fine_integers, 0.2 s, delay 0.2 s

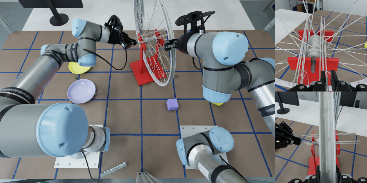R 358 -116 491, 72 26 -64, 35 -94 0, 24. L 493 49 359, 30 -77 -57, -93 -36 0, 13. Camera -114 24 942, 46 0 -89, 0 -100 0
35795,-11565,49123,-26784,-4818,-12503,2428,49310,4890,35910,19749,-13498,10364,1259

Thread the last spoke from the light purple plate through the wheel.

35774,-11551,49104,-26782,-4831,-12493,18,49314,4885,38522,19737,-13520,10409,1324
